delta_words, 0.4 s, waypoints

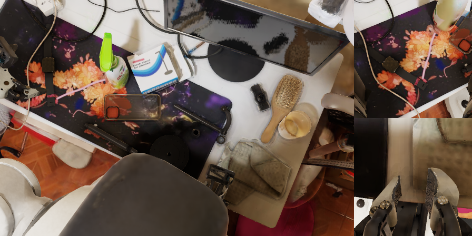R 97 1252 8, 11 82 56, 93 11 -35, 30. L -362 1069 298, 65 58 49, 62 -3 -78, 120. Camera 1279, 0 99 16, 100 0 0

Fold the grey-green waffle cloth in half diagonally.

R down 11 near 2 ccw 1 close 1
